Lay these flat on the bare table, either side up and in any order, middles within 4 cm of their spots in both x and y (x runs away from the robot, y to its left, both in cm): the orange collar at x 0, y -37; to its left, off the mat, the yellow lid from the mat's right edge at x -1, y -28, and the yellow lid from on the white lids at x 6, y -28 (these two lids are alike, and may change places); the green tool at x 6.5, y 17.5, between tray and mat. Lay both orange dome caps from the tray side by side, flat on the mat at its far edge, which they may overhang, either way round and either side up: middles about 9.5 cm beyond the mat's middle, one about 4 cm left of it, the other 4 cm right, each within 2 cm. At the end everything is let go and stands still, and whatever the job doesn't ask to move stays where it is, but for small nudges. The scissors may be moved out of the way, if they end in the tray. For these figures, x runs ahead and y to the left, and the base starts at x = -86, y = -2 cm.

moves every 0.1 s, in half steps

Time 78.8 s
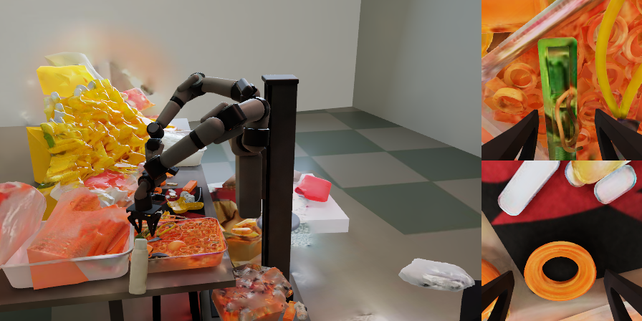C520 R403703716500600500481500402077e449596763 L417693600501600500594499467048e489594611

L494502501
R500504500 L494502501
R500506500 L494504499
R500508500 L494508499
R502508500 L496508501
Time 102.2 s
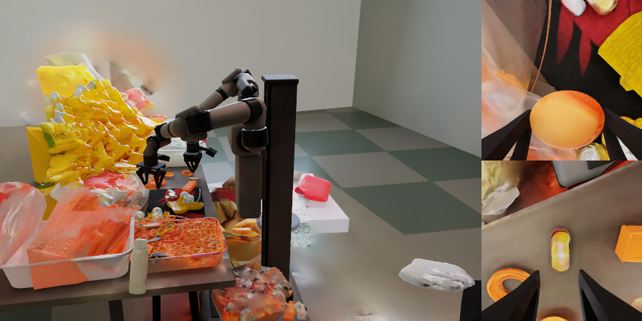C520 R441696755499600500481500402033e498595795 L406686685499600500591501458059e462601623

L484532560500524498500
L493528539501514496500
L503534521500508498500
L503542506
L501548504e486534500
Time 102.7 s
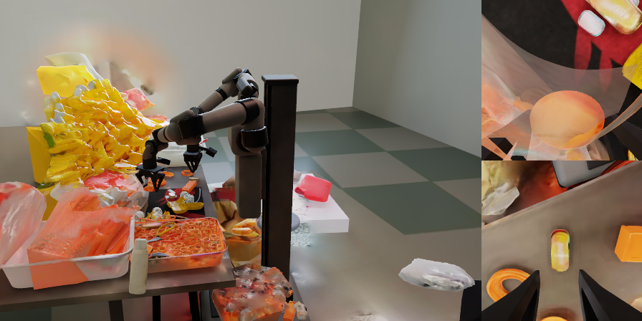C520 R441696755499600500481500402033e498595795 L404693691499600499587501450059e456606628

L505544507e486532500
L505528507
L499522504
L500524502
L504526501
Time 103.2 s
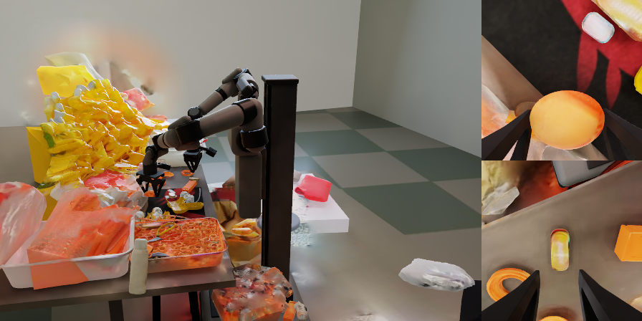C520 R441696755499600500481500402033e498595795 L404699692499600499587500450059e454611628

L504522503
L501518504
L502518502
L504518503
L502518502
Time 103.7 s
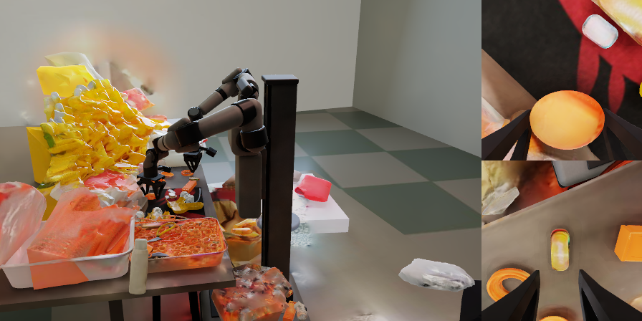C520 R441696755499600500481500402033e498595795 L404701692499600500587500450059e454612628

L502514502
L502510500
L502508502
L502508500
L502508502
L502508502
L502508500
L502508500
L502508500
L502508500
L502508500
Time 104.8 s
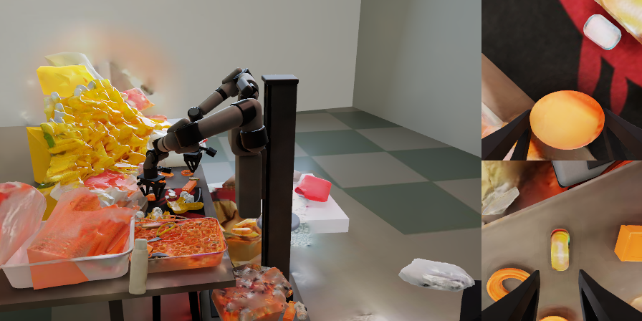C520 R441696755499600500481500402033e498595795 L404703692499600500587500450059e454613628

L502504500
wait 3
L498502502
L494506499502502498500
L494508497
L494508497
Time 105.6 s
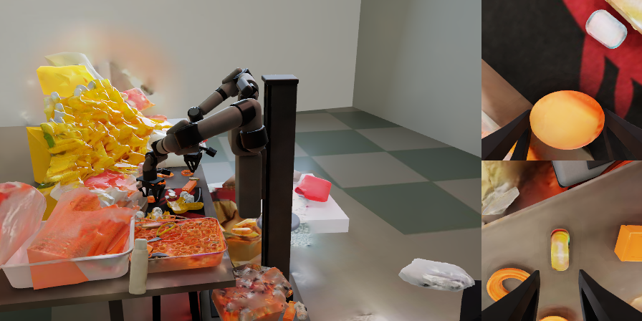C520 R441696755499600500481500402033e498595795 L404705691500600500586500450059e453614628

L496502499500500500516
L498500502500500500516
L499498504502500500511
hold
L500496500
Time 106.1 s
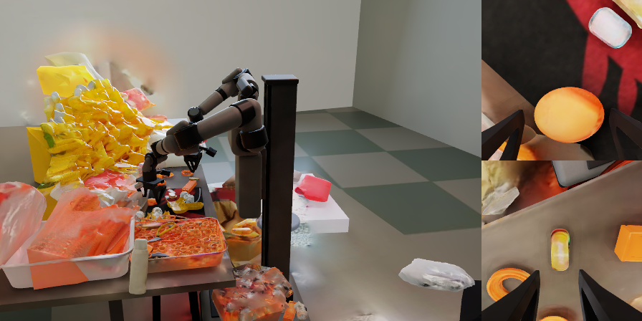C520 R441696755499600500481500402033e498595795 L403705692500600500586500450073e453614628

L500494500
L500476502
L500458500
L498434500
L498420498
L500438498
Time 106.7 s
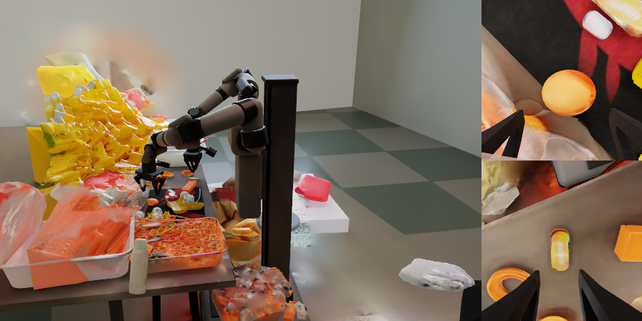C520 R441696755499600500481500402033e498595795 L403694692499600501586501449073e456609627

L507450479
L517454462499502496500
L520464438498502498495
L520476428500500500495
L522488422500500498492
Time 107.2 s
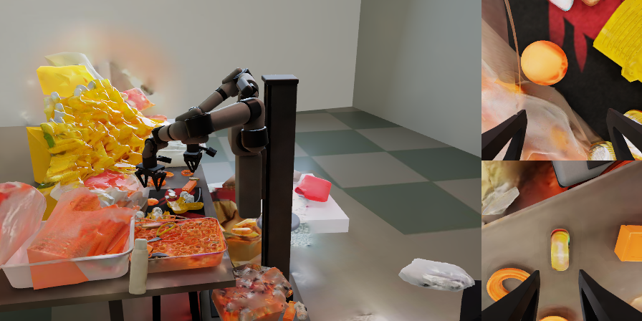C520 R441696755499600500481500402033e498595795 L407687681500600501585500447068e465602620

L515494448
R495498489500506500500 L512492451500500502492
R493498479500512500500 L519492444500504502493
R492498473500514500500 L522494422
R496500481500506498500 L509492445
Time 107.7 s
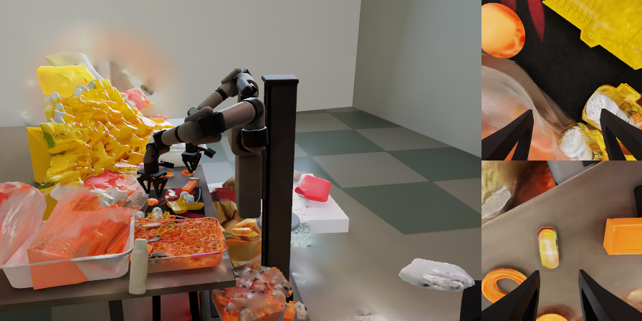C520 R440695752499600500474500403033e497595795 L411687666501600500585500447057e475599613

R493500475500512498500 L512492451500500500495
R489500464500522500500 L519492446500504500495
R488500452500524500500 L524494425500502500495
R494502469500512498500 L513494447
R492500469500514498500 L512492451500500502495
